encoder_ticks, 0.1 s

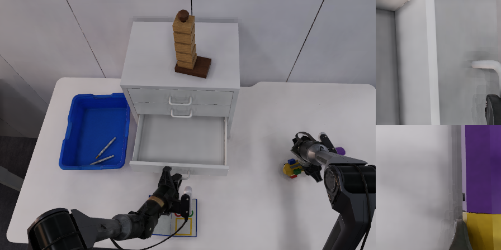R joints 1 117 -57 -48 34 112, 357 -388 28, 14 -37 -92, -94 -34 0, 44. L joints -56 96 -22 -40 -38 93, 262 76 138, 73 -38 -57, -61 4 -80, 6. Camera 1 7 1014, 46 4 -89, 2 -100 -4
2059,3383,1395,1501,2433,3319,44,1415,3135,1795,1594,1612,3104,6

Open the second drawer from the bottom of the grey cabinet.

2059,3383,1395,1501,2433,3319,0,1417,3134,1794,1595,1618,3101,0
